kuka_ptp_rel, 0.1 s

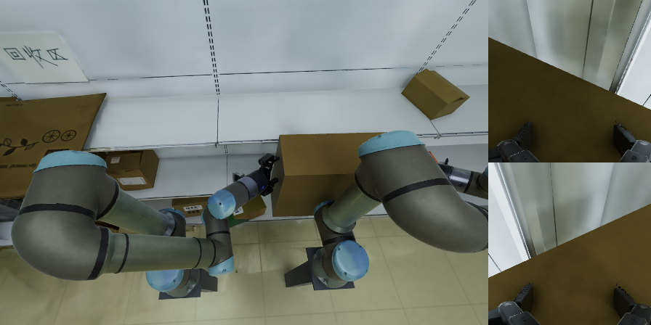R joints 3 -91 108 -49 -50 -223, 320 -528 1056, 61 69 -39, -55 1 -84, 88. L joints 6 -101 147 -197 -58 50, 323 -98 1054, 62 -68 -40, 54 0 84, 88. Camera -87 43 1757, 53 -2 -85, -5 -100 -1

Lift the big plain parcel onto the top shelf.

R: PTP_REL {A1 -0.01, A2 -0.39, A3 -0.42, A4 0.77, A5 0.03, A6 0.03}
L: PTP_REL {A1 0.03, A2 -1.12, A3 -0.39, A4 1.49, A5 -0.06, A6 0.02}
